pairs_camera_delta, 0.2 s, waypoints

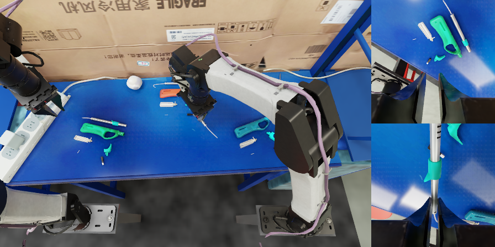R 46 -22 707, -9 31 95, 81 -53 25, 8. L -352 -39 584, -10 27 96, 72 -65 26, 19. Camera 702, -1 -41 -91

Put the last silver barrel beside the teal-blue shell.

R: position x=+19 y=-16 z=-10 rotation rx=+2.6 ry=+2.6 rz=+15.3 grip=-8 | L: position x=+0 y=+0 z=+0 rotation rx=+0.0 ry=+0.0 rz=+0.0 grip=-1
